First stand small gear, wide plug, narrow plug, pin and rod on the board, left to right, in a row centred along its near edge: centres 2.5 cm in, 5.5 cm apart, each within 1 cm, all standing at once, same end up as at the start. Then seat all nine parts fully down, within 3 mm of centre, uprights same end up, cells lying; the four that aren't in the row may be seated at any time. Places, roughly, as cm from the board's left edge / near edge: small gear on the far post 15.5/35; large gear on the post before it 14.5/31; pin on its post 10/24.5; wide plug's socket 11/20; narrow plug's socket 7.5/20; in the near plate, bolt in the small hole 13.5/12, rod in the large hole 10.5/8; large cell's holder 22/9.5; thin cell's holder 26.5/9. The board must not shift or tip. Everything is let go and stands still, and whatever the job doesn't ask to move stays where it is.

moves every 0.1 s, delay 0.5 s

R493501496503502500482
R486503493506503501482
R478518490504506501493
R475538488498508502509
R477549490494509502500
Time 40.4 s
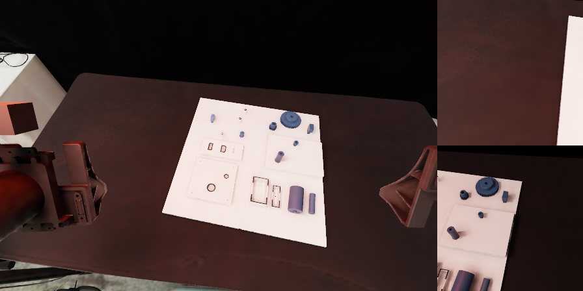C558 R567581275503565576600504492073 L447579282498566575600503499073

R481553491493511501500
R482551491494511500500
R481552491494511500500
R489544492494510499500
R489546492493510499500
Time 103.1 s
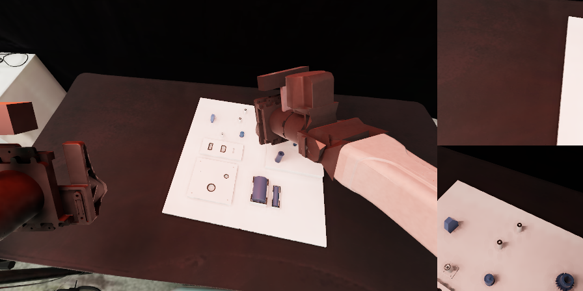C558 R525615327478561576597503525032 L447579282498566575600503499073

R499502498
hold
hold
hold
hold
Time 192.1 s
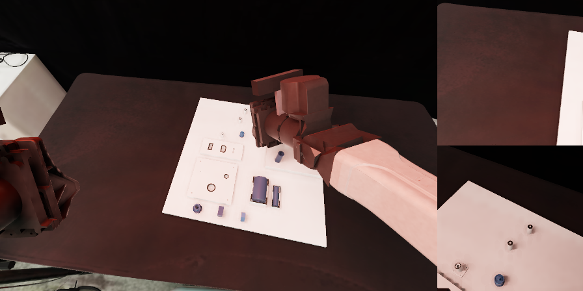C558 R522615326476560576596502529028 L447572281496561579600504501025

R496529494495501500500 L500518504495501500500
R497527494495501500500 L500516504496501500500
R496524495495501500500 L500513504496501500500
R496521496495501500500 L500510504496500500500
R496520497496501500500 L500509504497500500500
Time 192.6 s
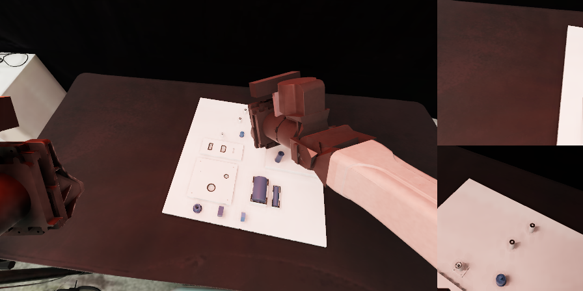C558 R522616326475560576596502529028 L447575281497563577600504500025

R496520497496501500500 L500509504497500500500
R496519497496501500500 L500508503
R496519497496501500500 L500508503497500500500
R496519497496501500500 L500508503
R496519497496501500500 L500508503
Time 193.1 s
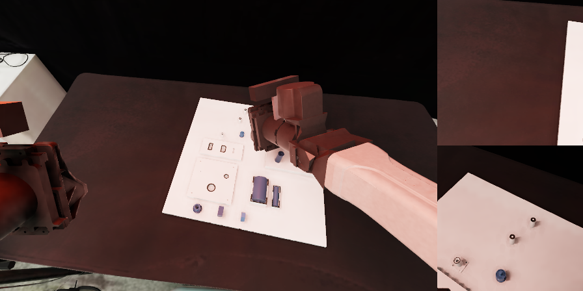C558 R522618325476561576596502529028 L447577281498564577600504500025

R496519497496501500500 L500508503497500500500
R496516497496501500500 L500508503
R497509498 L500507503
R499503499 L500504502
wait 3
R493490512502499500500
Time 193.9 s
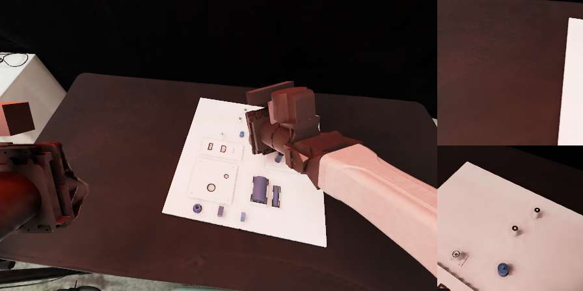C558 R521622325476563574596503529028 L447578282498566575600504499025

R486479525505497501500
R479476537506496501500
R475474541507495502500
R480484534506498502500
R486496525504500501500
R494509511
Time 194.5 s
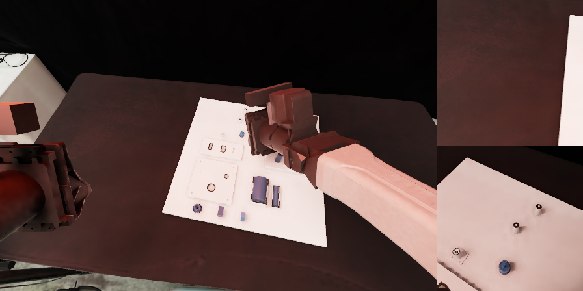C558 R520623326476564573596503528028 L447579282498566575600504499025

R497513503499501500500
R499512500
R500514497498501499500
R501517496
R501517496497500499500
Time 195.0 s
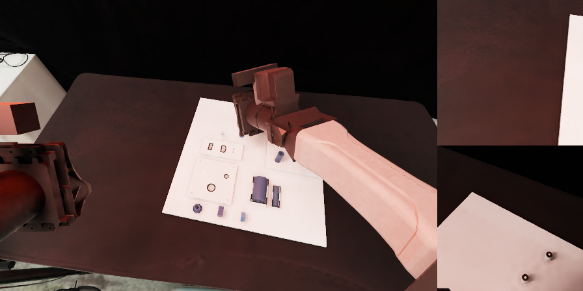C558 R513622337474561575595503530028 L447579282498566575600504499025

R500516497
R500514498
R499513498
R499514498499501500500
R499512498
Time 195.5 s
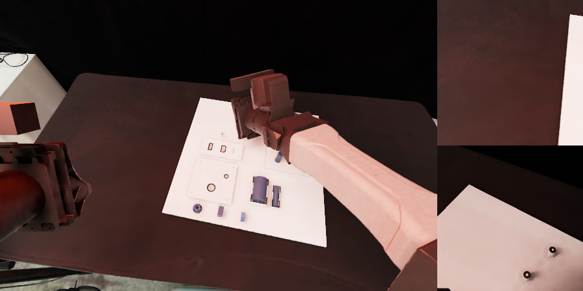C558 R514625337476562574596503529028 L447579282498566575600504499025

R499509498
R500506499
R500504500
R500504500
R500504500
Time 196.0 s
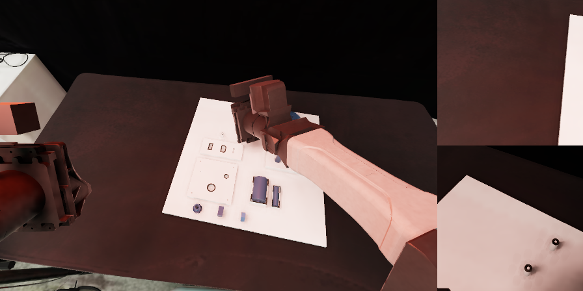C558 R514629337476563574596503528028 L447579282498566575600504499025

R500504500
R500504500
R500504500
R500504500
R500504500
R500503499
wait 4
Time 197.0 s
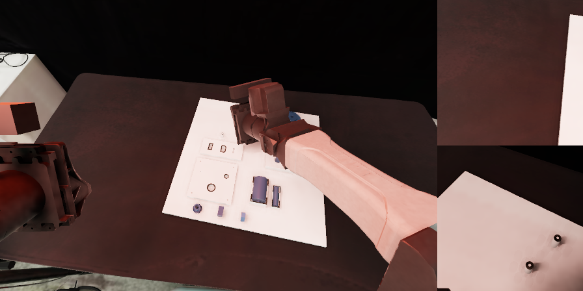C558 R513630337476563574596503528028 L447579282498566575600504499025

R500499500500500500473
R500499500500500500473
R500499500500500500487
R500499500500500500491
R500499500500500500491
R500499500500500500491
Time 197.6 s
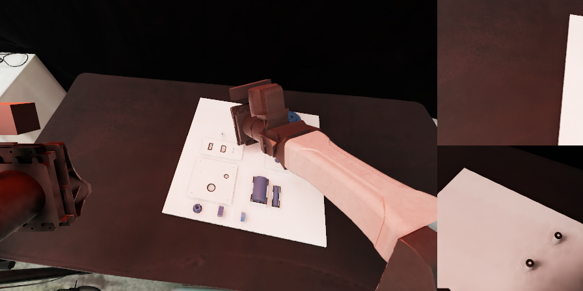C558 R514631336476563574596503528014 L447579282498566575600504499025

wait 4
R499487501502500501491
R499476502504500502491
R499468503506500502491
R498460504507500503491
R498440505508500503491
R497420508510500504492
R496420511512500504492
R494426515514500505491
R497419504512500504491
R500411494510500504491
R499419496510500504491
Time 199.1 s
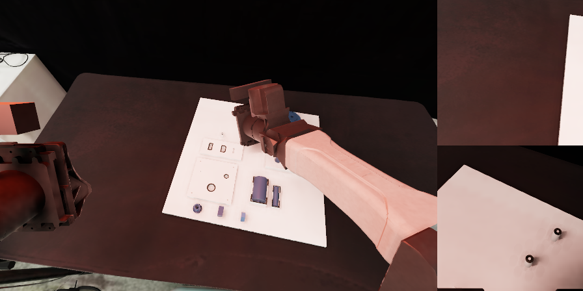C558 R514629334477566571596503528009 L447579282498566575600504499025

R497425504513500505491
R501431487511501504491
R507437467506501502492
R508441456506501503491
R507443457508502504491
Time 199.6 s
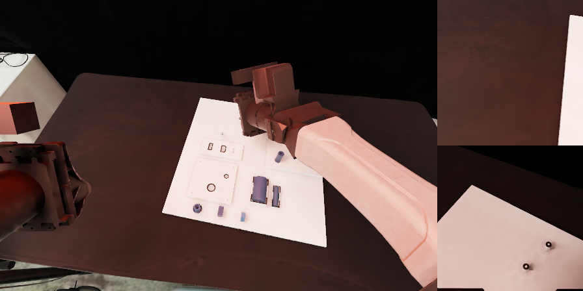C558 R514614334476563574596504528009 L447579282498566575600504499025

R507451459509502504492
R506464470507502503491
R507476469505502502491
R508484465504502502491
R509487457503502502491
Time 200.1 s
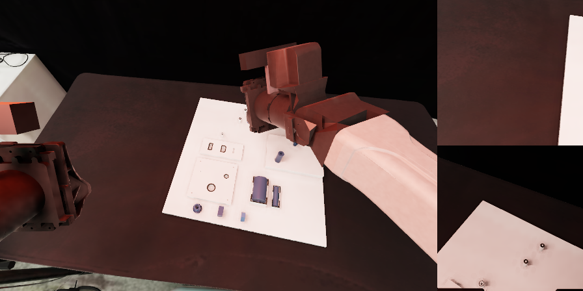C558 R515598323476559577596504527009 L447579282498566575600504499025

R508484456504502503491
R508481457506503504491
R508482457506503504491
R509485457504503503491
R509487457504503502492
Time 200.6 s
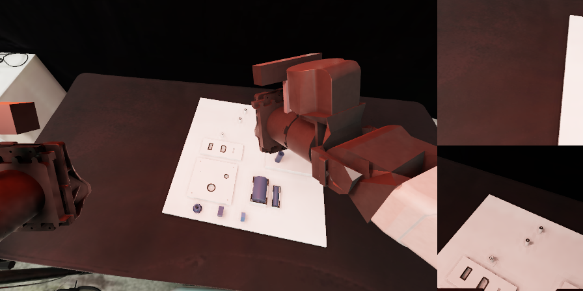C558 R518596308477558578597504525009 L447579282498566575600504499025

R509489458504503502491
R508489470503503502491
R507499476502503502491
R506512477501503502491
R505516478
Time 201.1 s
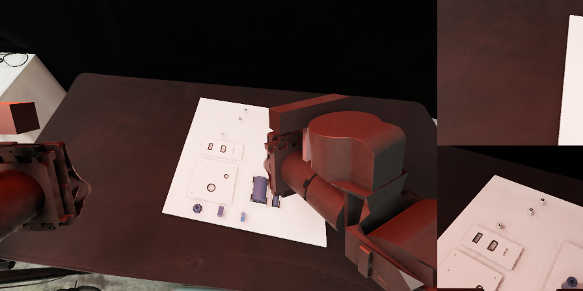C558 R520595290477556580597506524009 L447579282498566575600504499025

R503519486501502501491
R502519495502502501491
R502525498501502500491
R502531498499501499491
R502535497497501498491
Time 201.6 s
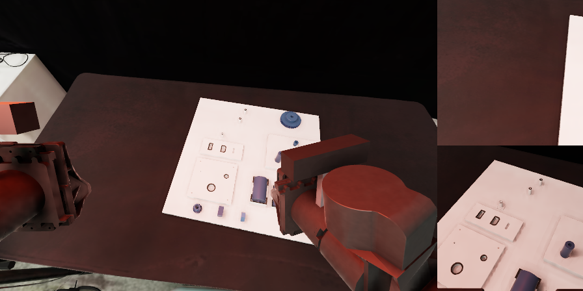C558 R522601278479558579597506522009 L447579282498566575600504499025

R502534496497501498491
R501527497498501499492
R501520498498500499492
R501515499
R501510499
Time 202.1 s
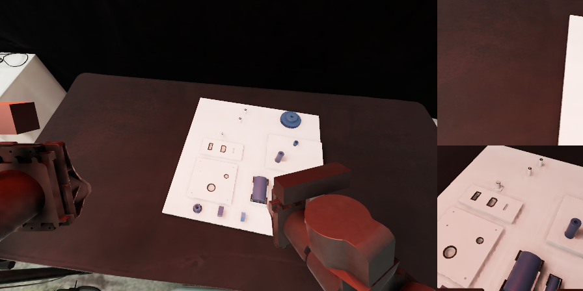C558 R523613277481558579598505520009 L447579282498566575600504499025

R501508499500501500492
R502508498
R502507498499501500491
R502507497
R501506498
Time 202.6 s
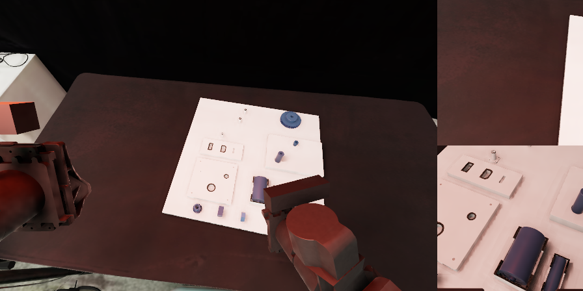C558 R523623276482561577598504519009 L447579282498566575600504499025

R501505498500501500492
R501502499
hold
hold
hold
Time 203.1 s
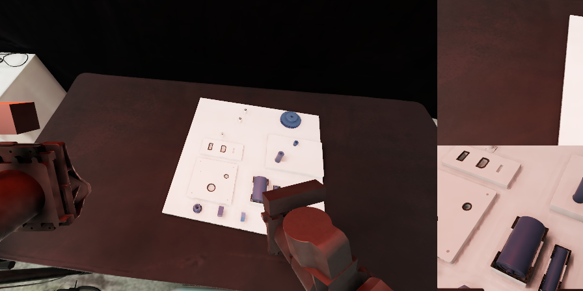C558 R524627275483562576598504518009 L447579282498566575600504499025

hold
R500498501
R499498501
R499498500
hold
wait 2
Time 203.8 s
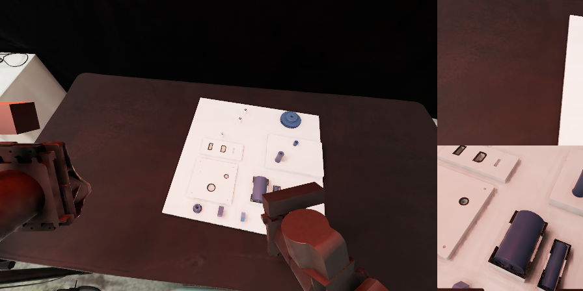C558 R524628275484563576598503518009 L447579282498566575600504499025

hold
hold
hold
R500498501
R500498501
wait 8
R500501502
R501503503
R502507501498500499492
R503512499496500498492
R503514498496500498492
R503516497495500497492
R503515497495500497492
R503516497495500497492
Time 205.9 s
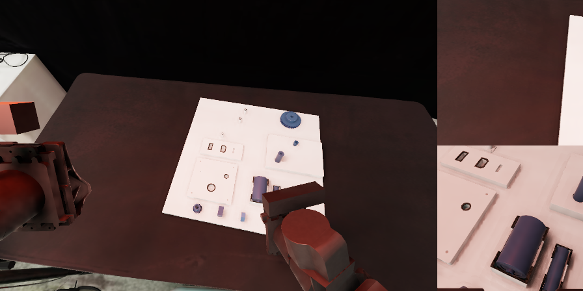C558 R523627276484561577598504518009 L447579282498566575600504499025

R504516497495500497491
R504516497495500497492
R504516497495500497492
R504516497495500497492
R504517497495500497491
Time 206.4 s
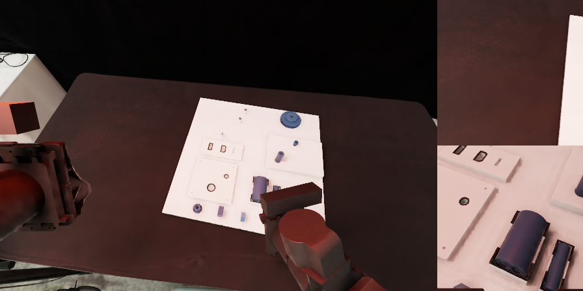C558 R524629275485563576598503517009 L447579282498566575600504499025

R500500500500500500491
hold
hold
hold
R501498500
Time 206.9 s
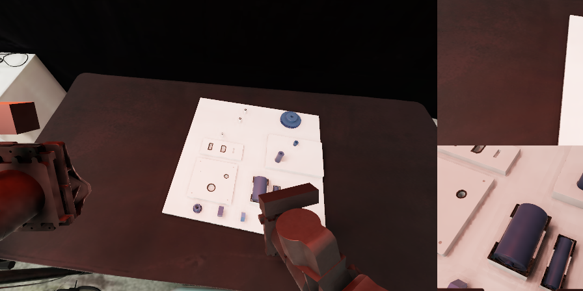C558 R524631275485564575598502517009 L447579282498566575600504499025

R500496501501500501492
R500495501501500501520
R500494501501500500520
R499488503503500502518
R497483506506500503500
R497477506507500504500
R497474506508500505500
R497462505506500504500
R497451505504500503500
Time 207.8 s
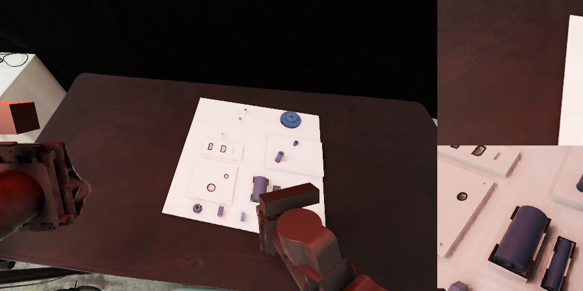C558 R524630275485563576598503517029 L447579282498566575600504499025

R499439508503500502500
R499425515506499503500
R505436524504499502500
R512453530501498499500
R519471536500498498513
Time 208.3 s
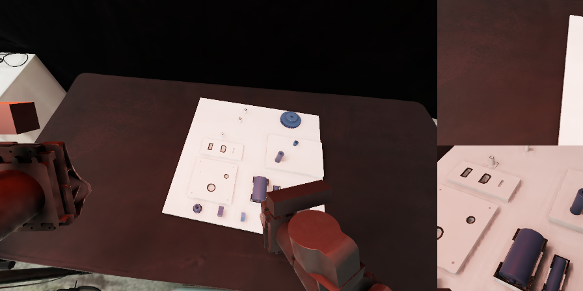C558 R524621275483560578598505518027 L447579282498566575600504499025

R521484538500496498513
R522489538500495498505
R513492527500494498500
R511491529502494499500
R514492533503494499500
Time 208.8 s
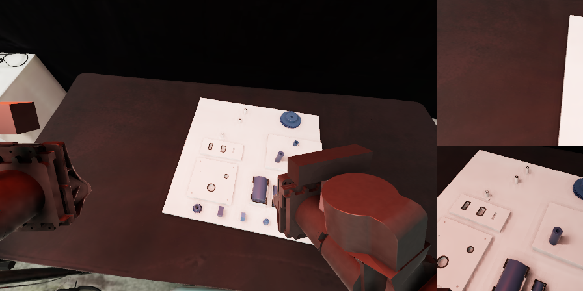C558 R528600282485558580599505515034 L447579282498566575600504499025

R521493540503496499500
R515494532503496499500
R512500529502495499500
R511507529502495499500
R508520522500496499500
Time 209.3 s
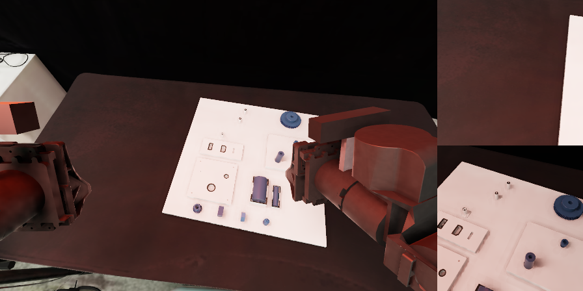C558 R536599294485559580599504516039 L447579282498566575600504499025

R504528511498497499500
R498531502497497499500
R498535496495498499500
R499536494493499499500
R499531495494499499500
